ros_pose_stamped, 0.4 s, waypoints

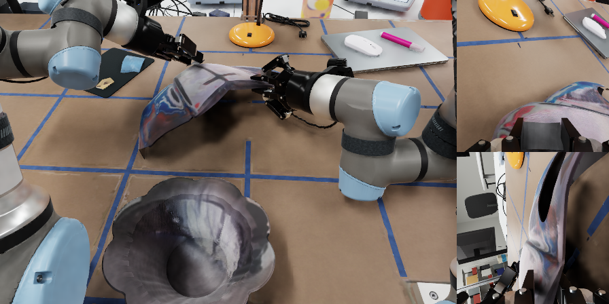R 507 -15 87, 67 65 -34, -33 -15 -93, 22. L 596 138 90, 42 -65 -63, -49 -75 45, 39. Camera -68 11 481, 68 5 -73, 6 -100 -1
right_pose: {position: {x: 0.5070, y: -0.0148, z: 0.0868}, orientation: {x: -0.734, y: 0.365, z: -0.190, w: 0.540}}
right_gripper: {position: 0.0220}
left_pose: {position: {x: 0.5962, y: 0.1382, z: 0.0900}, orientation: {x: 0.885, y: -0.170, z: 0.300, w: 0.312}}
left_gripper: {position: 0.0386}

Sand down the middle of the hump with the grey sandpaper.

right_gripper: {position: 0.0003}
left_pose: {position: {x: 0.5790, y: 0.1249, z: 0.0975}, orientation: {x: 0.882, y: -0.193, z: 0.329, w: 0.277}}
left_gripper: {position: 0.0000}
